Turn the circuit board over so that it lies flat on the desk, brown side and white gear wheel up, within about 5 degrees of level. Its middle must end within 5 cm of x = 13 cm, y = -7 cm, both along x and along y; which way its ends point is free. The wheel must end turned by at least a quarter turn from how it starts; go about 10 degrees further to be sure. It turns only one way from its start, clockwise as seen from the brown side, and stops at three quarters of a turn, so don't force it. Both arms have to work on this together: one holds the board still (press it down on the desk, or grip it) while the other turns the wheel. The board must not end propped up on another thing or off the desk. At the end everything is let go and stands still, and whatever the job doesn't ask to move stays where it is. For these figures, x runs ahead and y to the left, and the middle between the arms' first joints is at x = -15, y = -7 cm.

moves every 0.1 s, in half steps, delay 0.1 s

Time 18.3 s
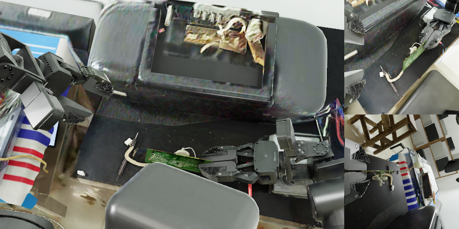C570 R522735306404527507515529594003e596712218 L469701328551586498426543448046e377649269

R501480506509534507498 L508504499511536507500
R503484508509534507498 L506506497509536507500
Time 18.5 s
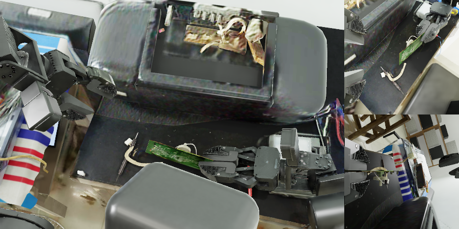C570 R522733308406523523529526592003e591712209 L471700328549587495418544463046e380637274

R506488511511534507498 L506506497509536509500
R508494511509534507498 L508504499511536507500
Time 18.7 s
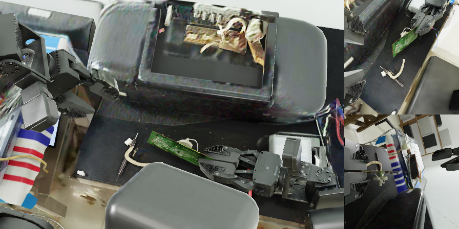C570 R522731309409520535539523589003e586711202 L471701328545589492413543475046e383630278

R507496509509534507498 L510504499511536507500
R504500501522516495498 L514506498511536507500
